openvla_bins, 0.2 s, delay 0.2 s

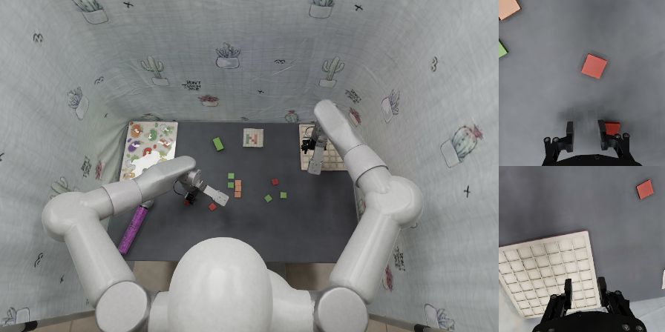R 239 -57 1183, -1 35 94, -99 -14 4, 33. L -211 114 1225, -1 35 93, -41 85 -33, 31. Camera 1223, 1 -36 -93

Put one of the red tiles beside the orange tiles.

128 128 128 128 128 128 121 120 134 129 128 129 134 110
